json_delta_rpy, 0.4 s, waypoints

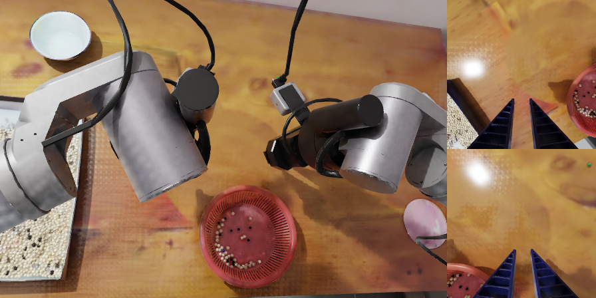R 362 -45 78, 32 16 -93, 44 -90 0, 23. L 336 163 133, 26 -16 -95, -54 -84 0, 24. Camera 150 198 699, 31 -21 -93, -6 -98 20

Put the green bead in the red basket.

{"right": {"position": {"x": 144.9, "y": -43.0, "z": -24.7}, "rotation": {"roll": 1.2, "pitch": -3.3, "yaw": -10.5}, "grip": 0.23}, "left": {"position": {"x": 0.0, "y": 0.0, "z": -0.1}, "rotation": {"roll": 0.0, "pitch": -0.1, "yaw": 0.0}}}
